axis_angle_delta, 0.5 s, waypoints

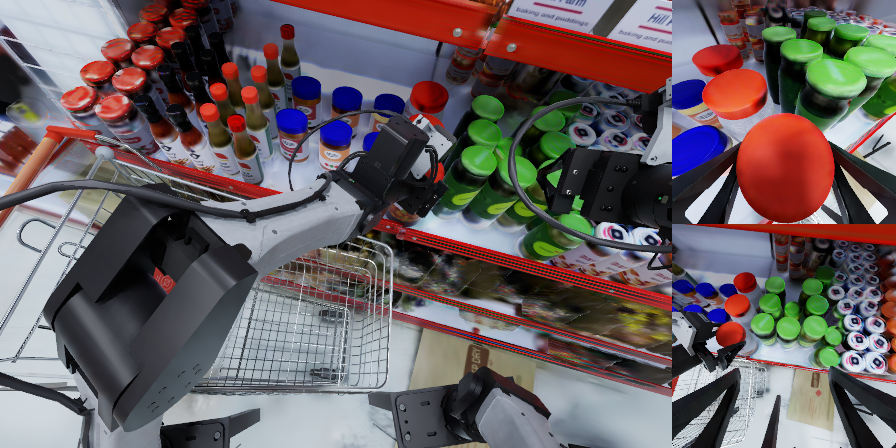R 245 -352 287, 68 -15 -72, -22 -97 -1, 93. L 384 -231 127, 50 -70 -51, -81 -58 0, 82. Camera 61 -9 583, 45 -11 -88, -12 -99 6

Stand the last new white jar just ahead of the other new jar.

right position: 0.0 0.4 0.2; rotation: -0.07 -0.38 0.92 1.1; gripper: 9.3
left position: -0.4 0.9 -2.9; rotation: 0.77 0.61 0.16 4.6; gripper: 4.1
